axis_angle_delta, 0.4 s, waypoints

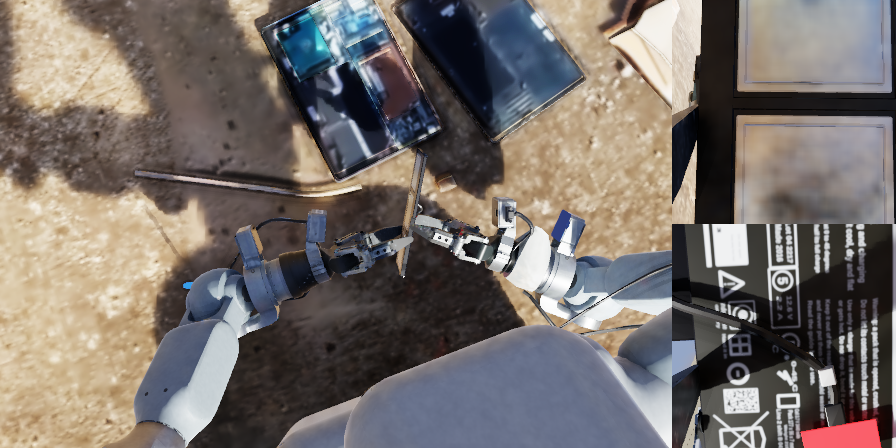R 280 -111 238, 62 77 12, 33 -12 -94, 85. L 266 -100 232, -2 -99 12, -32 12 94, 85. Camera 130 62 1452, 15 -6 -99, -35 -94 0

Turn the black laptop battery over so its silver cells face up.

right position: -0.1 0.1 -0.1; rotation: 0.42 0.79 0.44 0.5; gripper: 10.1
left position: 0.0 -0.1 0.1; rotation: -0.67 -0.34 0.65 0.4; gripper: 6.6
